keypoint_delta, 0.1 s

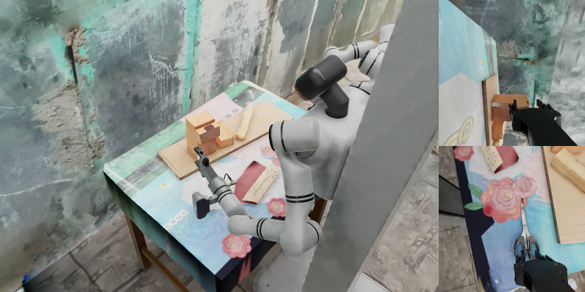R 416 988 1194, -4 100 -3, -53 0 84, 35. L -74 889 884, -47 0 88, 0 -100 0, 63. Camera 1040, 0 69 73, 100 0 0

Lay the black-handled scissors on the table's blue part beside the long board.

R501465501504501498499501505 L500500500500496500500505500
